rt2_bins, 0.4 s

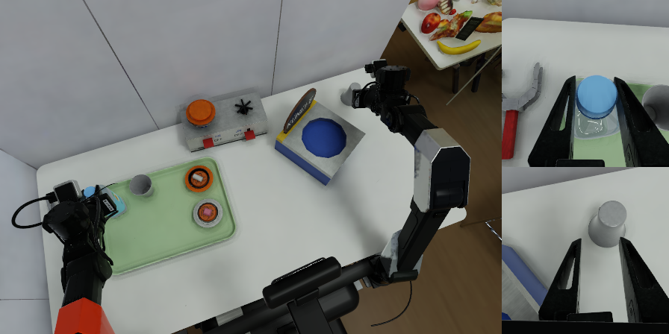R 485 -442 131, 74 -17 -65, -22 -98 0, 29. L 433 359 164, 86 6 -50, 7 -100 0, 30. Camera 91 58 903, 34 -13 -93, -35 -94 0

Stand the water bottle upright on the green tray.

0 137 118 118 127 128 123 176 128 128 128 128 128 128 255
